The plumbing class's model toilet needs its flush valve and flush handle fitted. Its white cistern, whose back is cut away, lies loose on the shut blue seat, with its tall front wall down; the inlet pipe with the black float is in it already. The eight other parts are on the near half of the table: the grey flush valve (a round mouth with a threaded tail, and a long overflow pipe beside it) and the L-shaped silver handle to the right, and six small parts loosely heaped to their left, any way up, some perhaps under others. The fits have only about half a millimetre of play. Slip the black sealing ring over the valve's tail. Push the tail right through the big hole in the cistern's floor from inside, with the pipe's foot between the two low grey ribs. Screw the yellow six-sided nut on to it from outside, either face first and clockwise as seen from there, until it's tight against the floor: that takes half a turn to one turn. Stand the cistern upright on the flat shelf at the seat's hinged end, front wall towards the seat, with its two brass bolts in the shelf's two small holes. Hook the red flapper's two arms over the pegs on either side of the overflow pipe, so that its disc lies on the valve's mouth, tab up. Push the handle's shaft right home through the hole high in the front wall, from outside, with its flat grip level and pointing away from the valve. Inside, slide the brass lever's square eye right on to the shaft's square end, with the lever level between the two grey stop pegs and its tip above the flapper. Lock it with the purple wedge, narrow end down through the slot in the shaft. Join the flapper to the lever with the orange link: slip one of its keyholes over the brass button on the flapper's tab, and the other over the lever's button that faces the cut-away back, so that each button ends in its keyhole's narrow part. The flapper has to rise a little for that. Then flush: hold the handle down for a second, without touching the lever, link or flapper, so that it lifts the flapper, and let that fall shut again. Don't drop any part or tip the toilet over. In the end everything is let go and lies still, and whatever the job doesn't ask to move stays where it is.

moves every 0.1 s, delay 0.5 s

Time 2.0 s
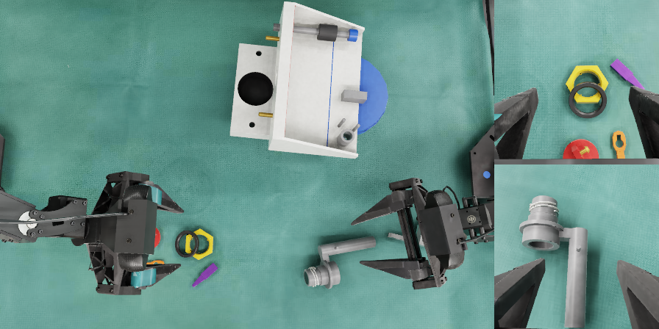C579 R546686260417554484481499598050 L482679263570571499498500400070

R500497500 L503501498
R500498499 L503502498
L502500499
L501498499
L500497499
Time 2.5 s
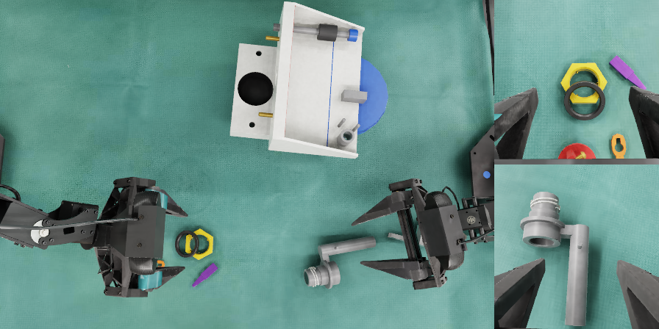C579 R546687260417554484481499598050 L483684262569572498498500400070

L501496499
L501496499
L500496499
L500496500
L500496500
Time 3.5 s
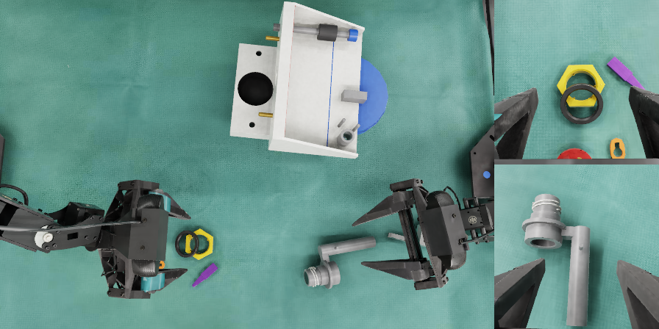C579 R546686259417553484481500598050 L484685261570571498497500400070

R496515501496502500486 L501519502496490502490
R496515502498502499492 L500521502497492502494
R497516503 L500520500499496502500
R497516502500501500500 L500518500501498501500
R497514502 L499518500
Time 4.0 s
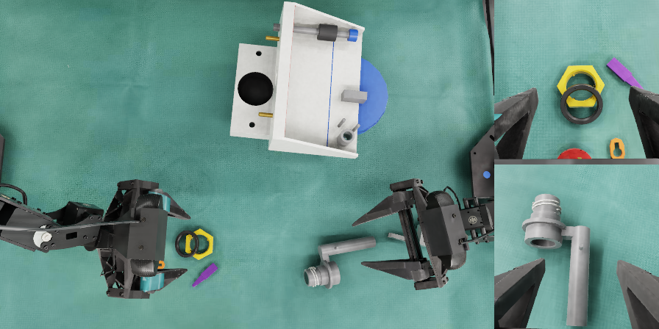C579 R546687259417553483481501598044 L484685261570571498500498400067

R497511501 L500515499
R497509501 L499514500
R497510501 L498513501
R497509500 L498513501
R497507501 L499511501
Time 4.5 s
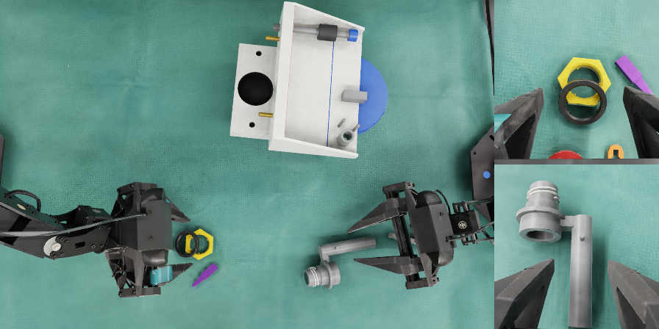C579 R545693259417553483482504598036 L485692262569572502509494401061

R498504500499500500500 L499508501
R500502499499499500500 L499505501
L498505501
L499504501
R499501501 L499503500
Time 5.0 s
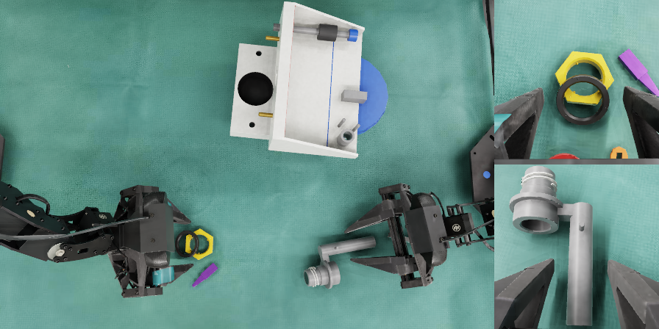C579 R545697259417553483483503598036 L485696261569572502509494401061

R499501502 L499502500
R499501502
hold
hold
hold
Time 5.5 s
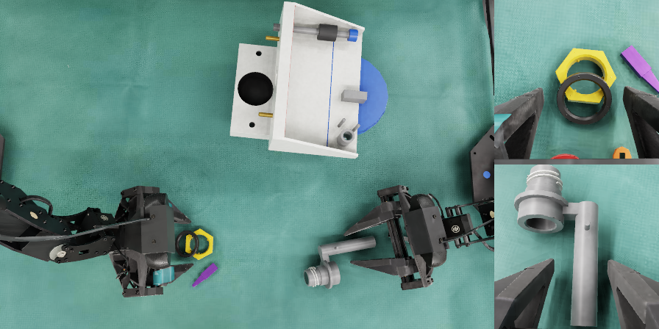C579 R545697258417553481481504598036 L485697262569573502508495400061

R500500500500500500463 L500500500499499500460
R500500500500500500463 L500500500499499500460
R500500500500500500478 L500500500500499500460
R500500500500500500483 L499500501500500500460
R500500500500500500483 L499500500500501500460
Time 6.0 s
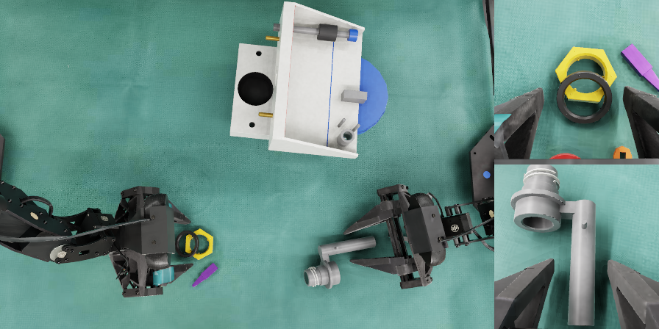C579 R545698259417553482481504598036 L484698262569573502508495400061

R500500500500500500483 L500500500500500500460
R500487500 L500486500
R500475500 L500471500
R496465502500501501490 L504455501499501496490
R493463504500503501490 L509447501497501491490
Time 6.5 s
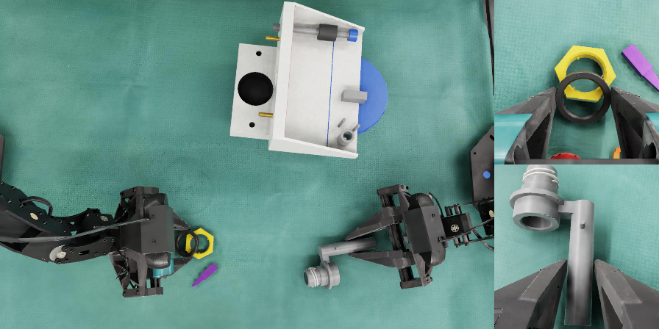C579 R545698259417553482481504598017 L484698262569573503509495401041

R483460511498506504490 L513440504497502484490
R472457515497509507490 L516436509498504480490
R467454520498511510490 L516435514501505477490
R466452521499511512490 L514436517502505477490
R467450521500511514490 L512436515503505477490
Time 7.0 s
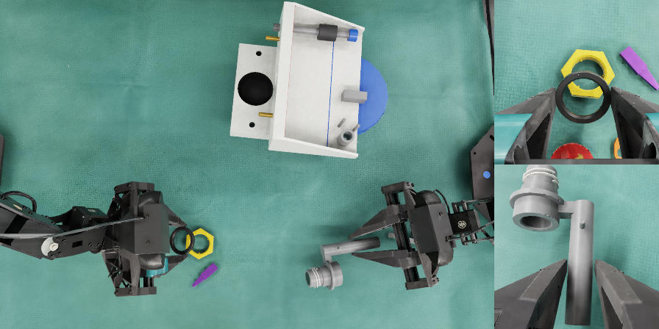C579 R545690259417553483482504598017 L483689262569572502507497400041

R468450522501511514490 L511434515503505477490
R468449522502510514490 L510436514503505477490
R468447523504509514490 L509439513504505478490
R479463515503506509490 L514458508504504483490
R489478507501503505490 L517475504503502488490
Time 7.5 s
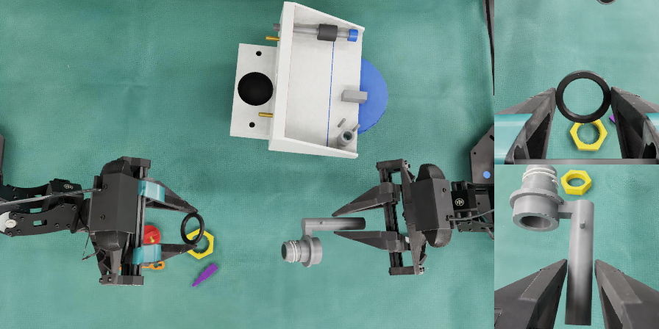C579 R534672267410543494495504600017 L489664266587549496499493400041

R495488500500500503490 L516485502502501493490
R496490498 L516490501502500496490
R496491497 L516493502501500497490
R496491498 L515496502
R497493498 L514495503500499497490
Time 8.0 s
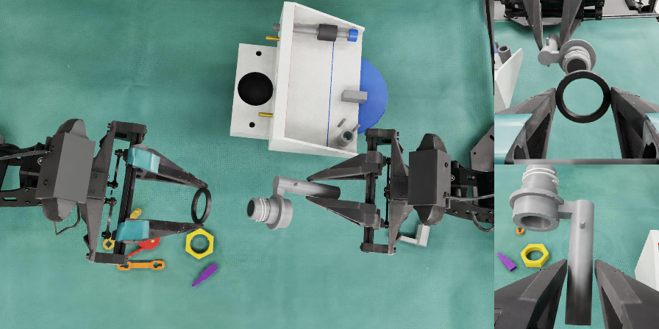C579 R523656277405529508508499600017 L493642270597523491491497400041

R499496499 L513495503499499497490
R499498499 L513494502499499497490
L513494502
L511493502
L508492503
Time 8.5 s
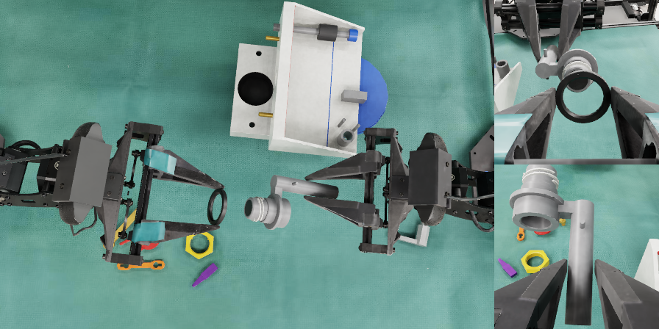C579 R522654277404528508508499600017 L497642270597521490490499401041

L506491503
L506492503
L506492503
L506491503
L504493503
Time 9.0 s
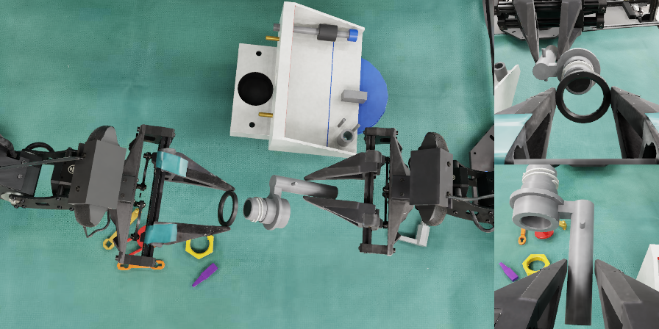C579 R522653276404527508508500600017 L500644269597521490490499401041

L502496501
L501498500
hold
hold
hold
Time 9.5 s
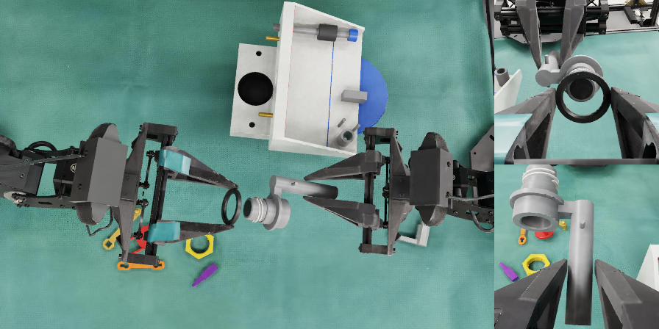C579 R522653276404527508508499600017 L501642270598519490490499400041

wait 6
L502502500
L504504500
L504504499
L505505500
L506505500
L505504500
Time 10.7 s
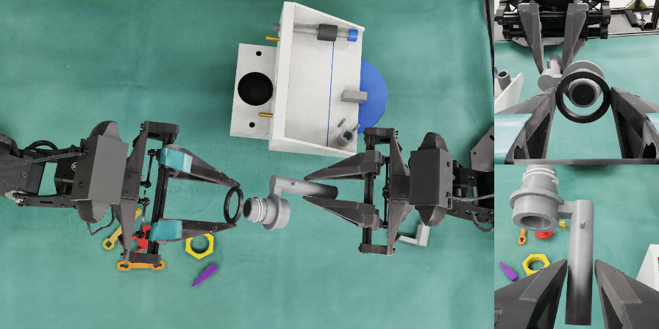C579 R522653276404527508508499600017 L502642270598518491491498400041

L504502501
L504501501
L504501501
L504501502
L505500502
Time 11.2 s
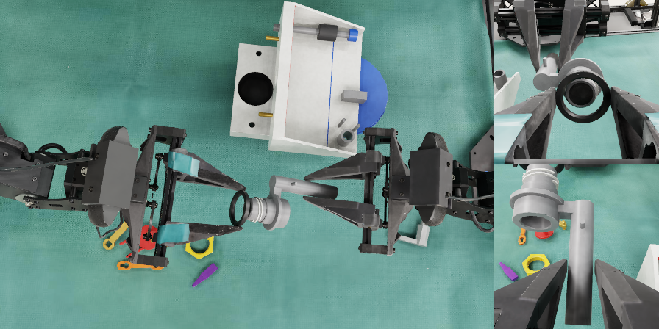C579 R522653276404527508508499600017 L503644269598518490490499400041

L505501502
L507501501
L507502501
L506502501
L506502501
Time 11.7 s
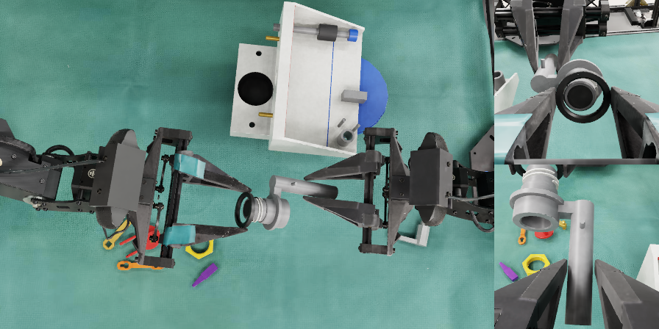C579 R522653276404527508508499600017 L505645269598518490490499400041

L500500500
L500500500
hold
hold
hold
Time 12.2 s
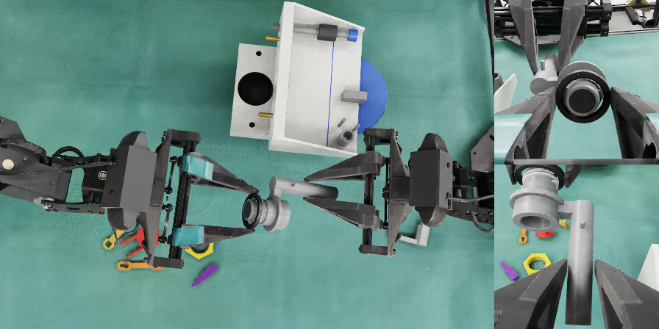C579 R522654276404527507507499600017 L507646269598519490490499400041

hold
L500500500
hold
L501500499
L500501498
L501501499
L501502500
hold
L501501500
hold
L502500500
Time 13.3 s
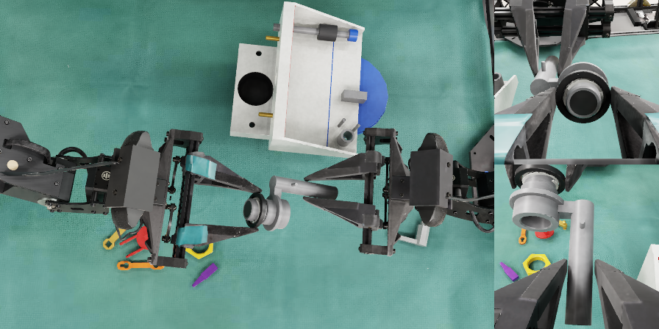C579 R522653276404527508508499600017 L508646269598518491491498400041

hold
L502499499
L502499498
L501501499
hold
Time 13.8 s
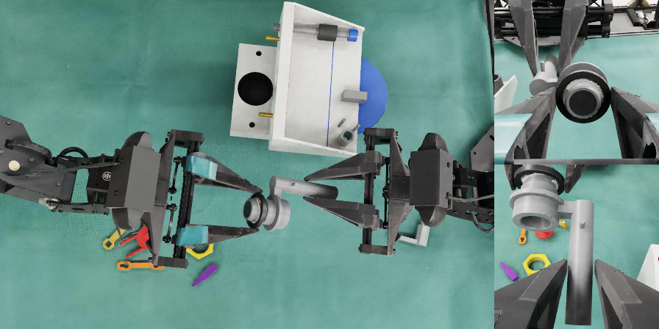C579 R522653276404527508508499600017 L508646269598518491491499400041

L501500499
L502500500
hold
L502500499
hold
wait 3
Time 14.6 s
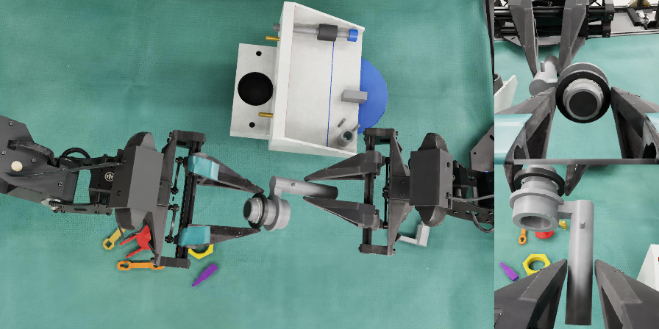C579 R522653276404527508508499600017 L509647269598518491491499400041

hold
L499498500
L498497500
L498496500
L499495500
L500495500
L501495500
L501496500
L502497500
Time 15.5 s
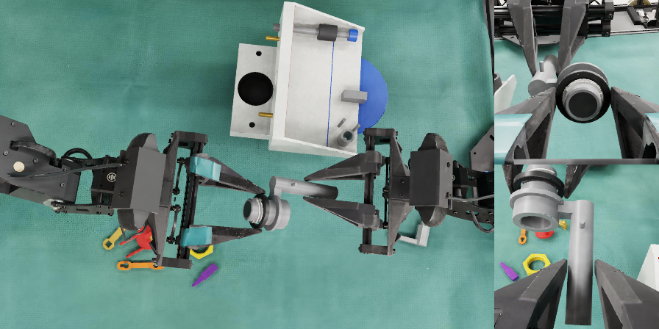C579 R522653276404527508508499600017 L509647269598519491491498400041

L504499500
L505500500
L506502501
L507502499
L506501500
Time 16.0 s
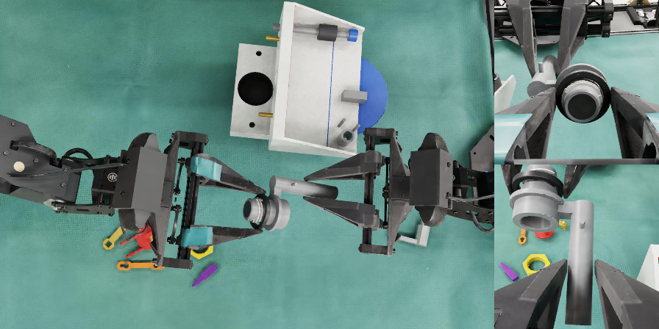C579 R522653276404527508508499600017 L509647269598519491491498400041

L503500500
L500500500
R500498501
R500498501 L499500501
R500498501
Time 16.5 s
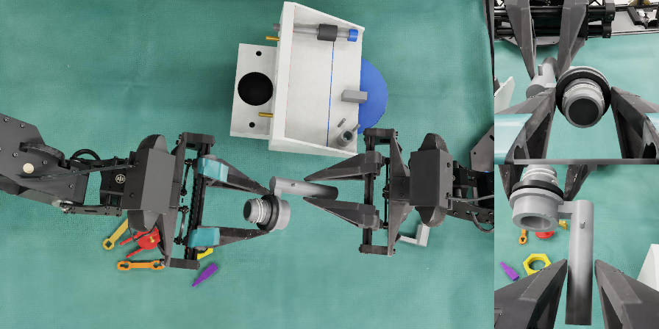C579 R522654276404527507508499600017 L511648269598519491491498400041

R500498501
R500498501 L499501500500500501516
R500498501 L499501500500500501516
R499498501 L499501501500500501514
R499498499 L500500503
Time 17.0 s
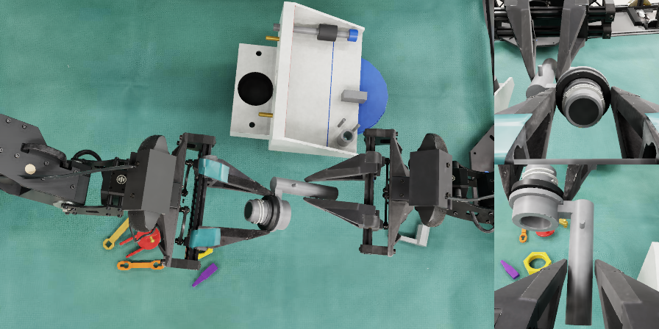C579 R522654276404528507507500600017 L511648269598518491491498400041

R500498499 L500500504
R500498499 L500500504
R499498499 L500500504
R500498499 L485497505
R499498499 L471494507
L473495506
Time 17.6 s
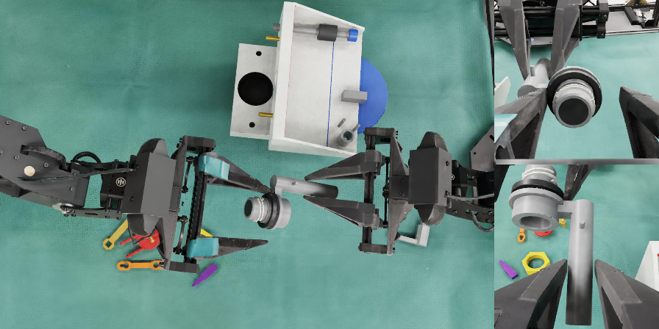C579 R522654277404528508508500600017 L511648267598519490490498401055

L473497504499500502515
L471500504498500504515
L475506505493500509509
L483512504489500513500
R506500514500501495490 L489516504488499514500
R512499528501501491490 L492516506489498514500
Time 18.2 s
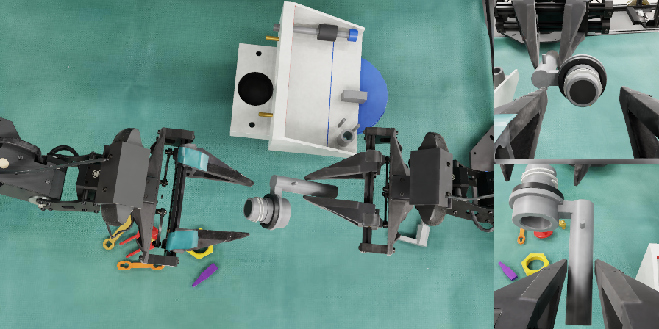C579 R522654277404527508508499600017 L505646270598519491491497400059

R515498536501502490490 L494512504491498512500
R518500537501502490490 L496510503491497512500
R520502536501502490490 L496510501491497512500
R519503531501501491490 L497507501492497510500
R519504533500502491490 L497508500492496511500
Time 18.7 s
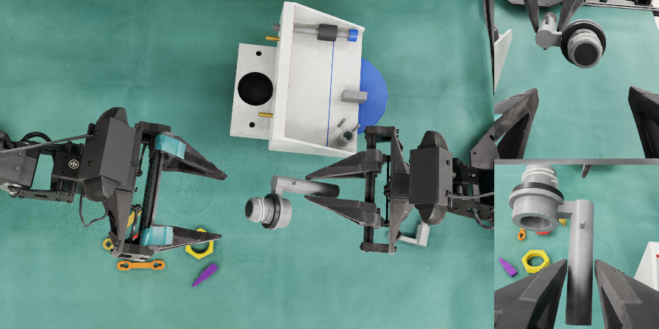C579 R523653278405530507507498600017 L497650271594532488494482402070

R519505534500502490490 L497510500491495513500
R515504528499502492490 L497509500492496511500
R513501530499502493490 L497511499492495512500
R513500532498501493490 L497513499491493514500
R510499527496502495490 L497511499493494512500
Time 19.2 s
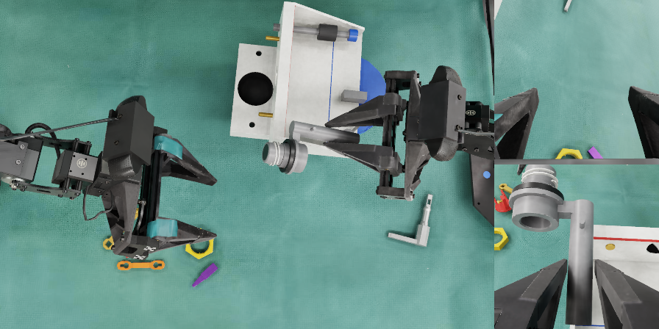C579 R529652294410542511510495599017 L495655271587547486503467406070

R510499529494502495490 L497511499494494512500
R510500529495500493490 L496513497493493514500
R507501525495501494490 L497510497495495511500
R507506523495498494490 L497510496496494512500
R507511521494495493490 L496511495494492514500
